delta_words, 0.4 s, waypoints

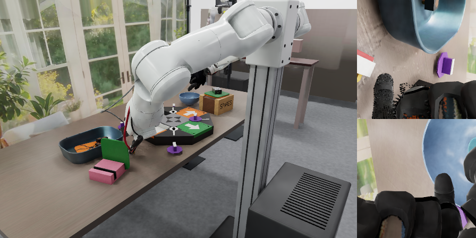R 86 448 1579, -13 94 32, 93 0 37, 22, tips -6 -139 193, 4 -155 186, 0 -131 118, 8 -123 102, 20 -127 101. L -201 510 970, -58 81 1, 1 0 100, 62, tips -52 123 192, -33 194 192, -19 132 96, -3 134 89, 8 132 78. Camera 550, 0 38 92, 100 0 0

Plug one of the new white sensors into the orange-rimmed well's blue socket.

R right 0 open 3t501500500i500501499r500500500l500500500 L down 10 away 4 tipaway 0 open 2t500500500i500500500
